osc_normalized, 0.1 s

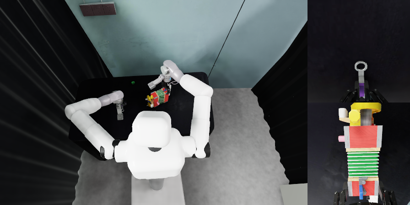R 536 -89 159, 0 0 -100, 88 48 0, 60. L 470 275 22, 26 4 -97, -15 99 0, 11. Camera -193 4 1278, 48 0 -88, 0 -100 0

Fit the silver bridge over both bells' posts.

[0.000, 0.000, 0.000, 0.000, 0.000, 0.000, 0.46, 0.007, 0.001, 0.013, 0.000, 0.000, 0.000, 1.00]
